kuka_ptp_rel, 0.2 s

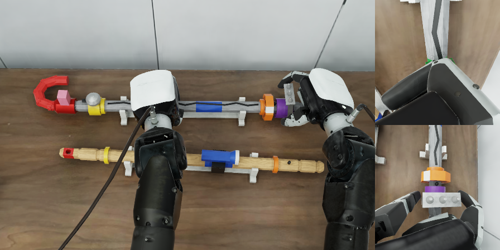R joints -41 -6 -20 26 -71 -2 35, 615 -185 43, 16 46 -87, 98 2 19, 66, tips -12 114 183, -9 199 178, -16 123 109, -30 128 112, -51 130 118. L joints -48 -20 21 32 106 18 -24, 609 35 33, 14 -33 -93, 99 -3 16, 21, tips 45 142 167, 43 180 163, 39 129 100, 54 130 101, 76 130 103. Camera 150 8 844, 46 0 -89, 1 -100 0

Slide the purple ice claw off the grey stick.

R: PTP_REL {A1 -0.12, A2 -0.08, A3 0.03, A4 0.43, A5 0.02, A6 -0.23, A7 -0.21}
R: GRIP(29.0)
R: SET_thumb({thumb_x 2.8, thumb_y 6.4, thumb_z -0.5})
R: SET_index({index_x 1.0, index_y -8.2, index_z 0.2})
L: GRIP(0.0)
